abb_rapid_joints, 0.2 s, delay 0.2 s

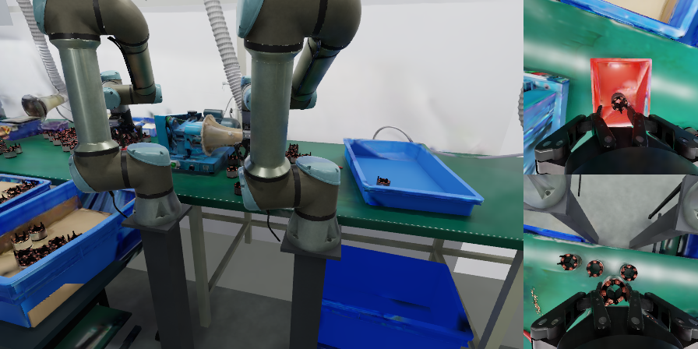R joints 112 -103 137 -125 -91 16, 254 -3 99, 0 0 -100, -13 99 0, 49. L joints 121 -84 124 -142 -94 17, 364 600 101, 20 5 -98, -24 97 0, 55. Camera -747 -286 519, 89 22 -40, 24 -97 0
T_ROB_R: MoveAbsJ [112.4,-102.6,137.0,-124.6,-90.6,15.7], vmax, fine, tool0;
T_ROB_R: g_MoveTo 49.0;
T_ROB_L: MoveAbsJ [120.8,-84.2,124.3,-141.6,-94.2,17.0], vmax, fine, tool0;
T_ROB_L: g_MoveTo 55.0;

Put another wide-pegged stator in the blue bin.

T_ROB_R: MoveAbsJ [87.2,-116.0,142.8,-117.3,-90.6,-9.5], vmax, fine, tool0;
T_ROB_R: g_MoveTo 37.2;
T_ROB_L: MoveAbsJ [108.2,-100.4,138.4,-137.7,-91.6,6.5], vmax, fine, tool0;
T_ROB_L: g_MoveTo 67.0;
